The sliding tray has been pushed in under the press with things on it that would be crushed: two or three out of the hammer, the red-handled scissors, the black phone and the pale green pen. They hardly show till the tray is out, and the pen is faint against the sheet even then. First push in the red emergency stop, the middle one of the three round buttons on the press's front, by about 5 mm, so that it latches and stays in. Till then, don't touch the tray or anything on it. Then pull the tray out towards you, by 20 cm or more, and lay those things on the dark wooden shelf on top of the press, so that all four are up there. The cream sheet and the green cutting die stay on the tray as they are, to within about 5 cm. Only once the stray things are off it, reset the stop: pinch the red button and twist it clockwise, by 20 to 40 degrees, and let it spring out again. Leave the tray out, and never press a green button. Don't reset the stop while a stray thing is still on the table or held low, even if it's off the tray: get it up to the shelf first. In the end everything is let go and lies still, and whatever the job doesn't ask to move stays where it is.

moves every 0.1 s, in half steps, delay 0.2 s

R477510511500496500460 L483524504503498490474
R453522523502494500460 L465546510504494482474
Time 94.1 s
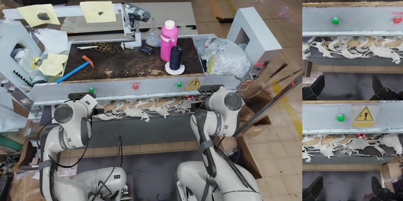C557 R570713378495588547600502506088e564667228 L417711369495587550600502507088e444668219

R432532535502490500460 L450568515507492473476
R438532535502492500460 L456562515507494477486
R435536539502494502460 L456564517507496475500
R433538541502494502460 L454564519507494473500
R425540544502492502460 L445570522507494471500
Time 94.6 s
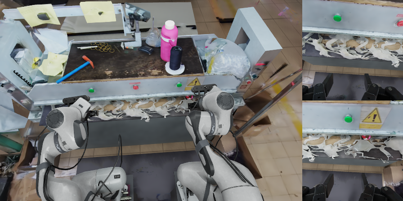C557 R562716381493588548599501511049e567665230 L411719370502585552599491511062e442666220

R437534537502494502466 L454560519507496475500
R435534539502494502476 L455562521507496475500
R433536541502494502487 L455564523507494473500
R425538544502492502500 L453570527509494471500
R435534537502494502500 L461560524507496475500
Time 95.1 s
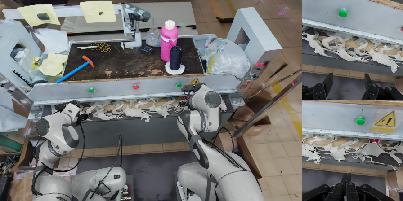C557 R550722387490587548599501517001e569658237 L402731372513582556596474514062e436661225

R435536539502494502500 L459562526507496475500
R433534541502494502500 L457564527507496475500
R424536546502492502500 L447568528507494473500
R435530539502494502500 L453554527505496476500
R433530543502494502500 L447556526505496476500
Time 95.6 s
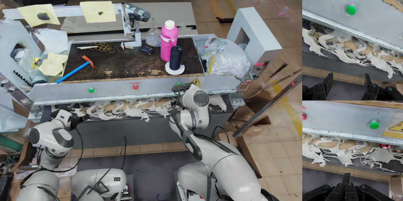C557 R539728393488587548597501523000e570652247 L394743374525575561589457517062e424657231

R428528546502494502500 L442558530505494476500
R420530549502492502500 L436566531507494473500
R433526545502494502500 L447554526506494479500
R430528547500494502500 L445556526506494479500
R428530548502494502500 L443558528507494477500
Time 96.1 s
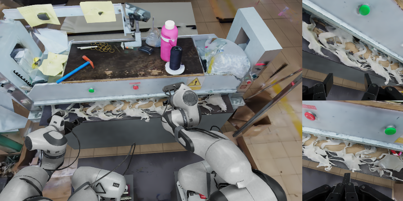C557 R527734398485586549596501529000e568646258 L386755377534568565579442519062e407657239

R420532551502492502500 L436566529507494473500
R431528545502494504500 L447552528506496479500
R428532546500494504500 L450550531509496475500
R426532548502492504500 L452548533513496471500
R418534551502492502500 L446556532516494468500
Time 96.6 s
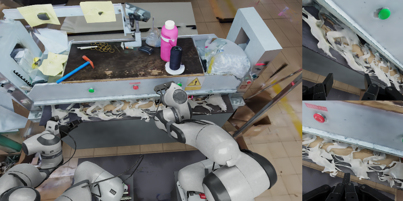C557 R515739404482586548594500534000e564641272 L376768379539562568570432521062e391663246

R429528544502494502500 L456542531515496470500e418580509
R426530546502494502500 L456544533518496468500
R426530550502492502500 L454548535518496468500
R422532554504492502500 L446556536518494466500
R436528547502492502500 L456546535515494470500
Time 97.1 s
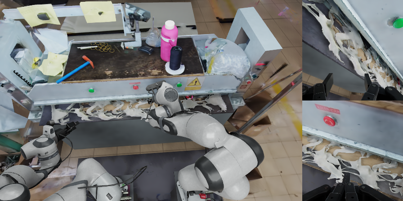C557 R503745410479585548592501539000e559640285 L367780381545553572558422522062e379673249

R432532549502492502500 L454550537517494470500
R428534552504492500500 L451552539518494468500
R417536555504490500500 L443560538518494466500
R435528545504494502500 L454546533515496474500
R436530553504492502500 L454548533515496474500
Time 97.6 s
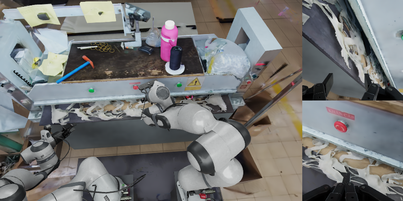C557 R491750416476585547589500545000e554640298 L359790383549542577543412521062e369688251

R437528561504492502500 L456548533513496473500
R430530571504490502500 L450554531513494471500
R443524558504494502500 L461542528511496477500
R448520571 L463538528511496477500
R453516579 L465534526509496477500
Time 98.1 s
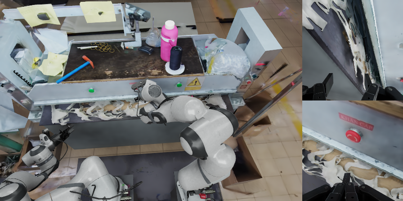C557 R479756423474585546586499550000e550643311 L351800386551531580530406517062e362702253

R454512585 L465534524509496477500
R461512576 L469530521506498481500e486570521
R473512563 L469532521508498481500
R482508550 L469532521508498481500
R490504539 L472534517506498483500
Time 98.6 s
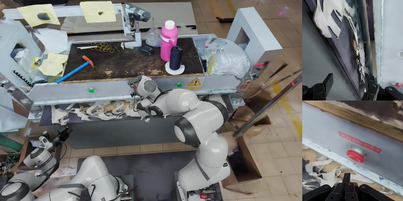C557 R472758434472584547586500551000e546648323 L346806388551523583520403515062e360713255

R495500528 L480528514504500486500
R497498524 L482524514503502488500
R500498520 L487520513503502488500
R502498520 L485520510503502488500e490524535
R502500520 L485520510503502490500e490522537
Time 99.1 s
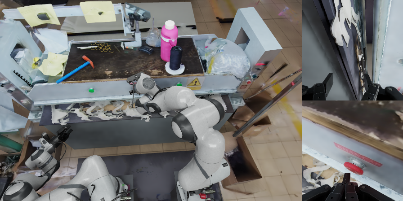C557 R470759439471583547586501551000e545651327 L342811390550517585513402512062e359721257

R504500521 L485520510503502490500
R504500523 L485518512505502491500
R504500521 L487512513505502492500
R504500521 L491508511505500492500
R504498519 L493504509505500494500e495508524
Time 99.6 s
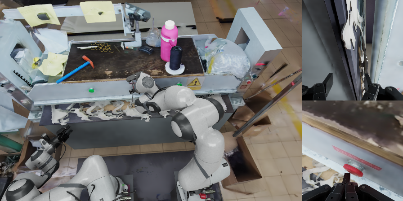C557 R470759441472584547586501551000e545651328 L340814390551515585509401512062e358723260

R504498519 L495502508505502494500e496504522
R504498519 L495500506
R504498519 L497500506
R504498519 L495500506
R504498517 L498502504
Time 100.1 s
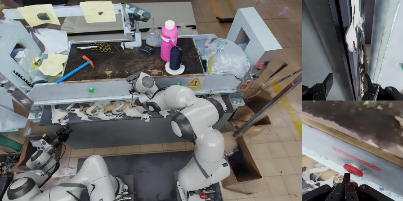C557 R469759441472584547586501551000e544651328 L339815391551513585506401511062e358725262

R504498515
R503498512
R503498512
R503498512
R503498512
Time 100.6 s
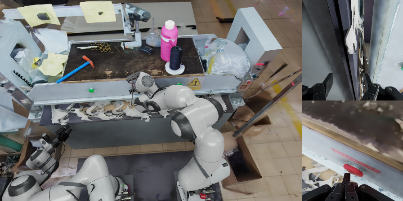C557 R469760442473584546586500551000e544652328 L339815392552512585507401510062e357725264

R503498512
R503498512
R503498512
R503498512
R503498512
R512496483498504500500 L509500513
R521494454496506500500 L517502526
R530492427494510499500 L524504539
R547484407492514499540 L529506548
R563478388490516499540 L526508551
R572472379490518497540 L522508551e494496534
R585468385490520497540 L517506544e494490532
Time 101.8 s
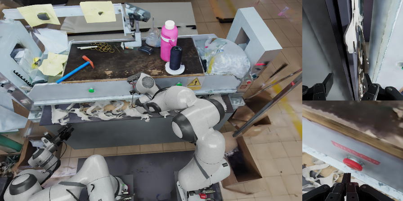C557 R472760438474585545587500549007e545650325 L342815395553511584505401509062e357726266

R597466392488520497538 L514508536496496504500
R604466401488520499528 L511512525494498503500
R609466408490518499518 L506512515494498503500
R609466412490514497509 L505510509494498503500
R608468414490514497500 L501510506496498504500
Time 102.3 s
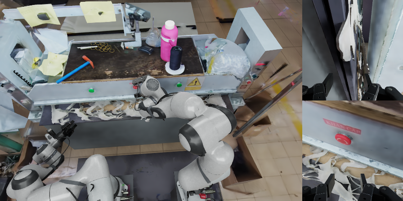C557 R484754426480588543591501541055e550643312 L345815402552509585504400508062e356727270

R606470413490514497500 L502510504496498504500e496478518
R604470413490514499500 L504510504496498504500e496476520
R602472413492512499500 L504510502493500505500
R600472415492512499500 L504508500491502505460
R598472414492512499500 L500504498493502505460
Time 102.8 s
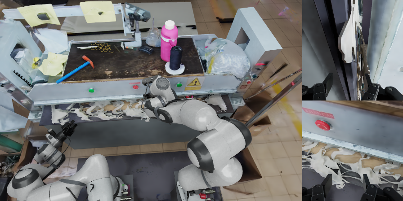C557 R501748418485591540595501533060e556640297 L346816403550508586504400507062e356727271

R598474414490514499500 L500502500494502503460
R596474414492514501500 L504502502496502502460
R594476416492514501500 L506500505498500500460
R592476418492512501500 L505498507500500500462
R592478418492512501500 L505498507500500500462e499490512
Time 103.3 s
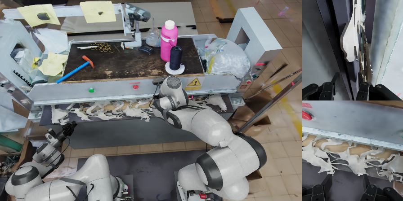C557 R518742410490593536597500525060e561640282 L345817402551512585506401510038e356724273

R590478419492512501500 L505498507500500500462e498490514
R573486428494510501500 L505498507
R566488431494510501500 L506498497
R564492431494510501500 L508498487
R566492433494510501500 L508498481
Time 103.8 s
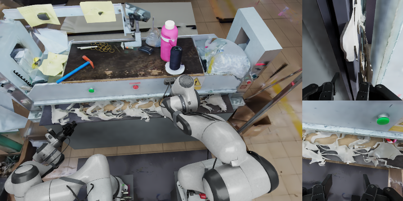C557 R534735402494594533598500518060e565642269 L345817402551513585506401511038e355722274

R568492435494508501500 L509498475
R561494440496508500500 L510498469
R550498445496506500500 L508498465
R540504450 L509498453
R531508455496504500500 L510498443
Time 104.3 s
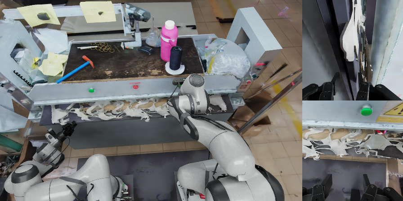C557 R544731397495595529599501512060e566644261 L345817402550513585506401511038e355722274

R529510459 L511498421
R527510461 L513498399
R525510460498502500500 L514498373
R525510460498504500500 L517498349
R518512464 L516498353
